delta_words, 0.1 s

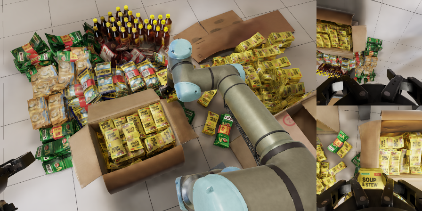R 71 841 444, 0 100 0, -93 0 -37, 62. L -398 582 91, -24 87 43, -87 1 -49, 88. Camera 1247, 0 91 42, 100 0 0

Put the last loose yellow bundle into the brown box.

R left 68 down 64 near 103 tipaway 0 close 39
